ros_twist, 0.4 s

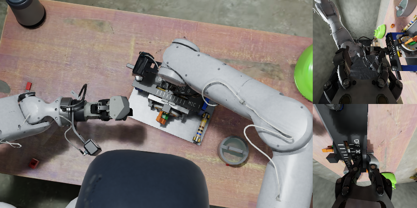R 446 -38 141, 6 -1 -100, 97 -24 6, 11. L 311 78 283, 16 -99 2, -1 -2 -100, 78. Camera 181 -15 1303, 15 2 -99, 15 -99 0

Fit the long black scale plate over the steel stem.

right_twist: {linear: {x: 0.000, y: 0.001, z: 0.001}, angular: {x: 0.00, y: 0.00, z: 0.00}}
right_gripper: {position: 0.026}
left_twist: {linear: {x: 0.000, y: 0.000, z: 0.000}, angular: {x: 0.00, y: 0.00, z: 0.00}}
left_gripper: {position: 0.077}
